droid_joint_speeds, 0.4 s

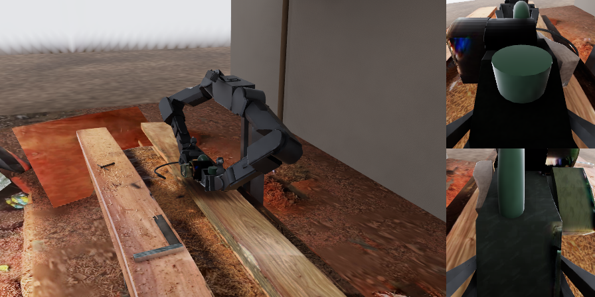R joints -48 48 109 -120 -29 1 1, 297 -19 137, -1 91 -41, 99 6 11, 74. L joints 13 -77 -67 115 17 -25 27, 279 202 151, 7 -94 -35, -100 -4 -9, 76. Torso joints 17. Base. Camera 809 1735 898, -33 -88 -34, -94 35 0

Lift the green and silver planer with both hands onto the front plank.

[0.05, -0.05, 0.01, 0.12, -0.23, 0.10, -0.07, 0.67, -0.07, 0.15, 0.12, -0.22, 0.11, -0.29, -0.02, 0.65, 0.000, 0.000, 0.000, 0.000]
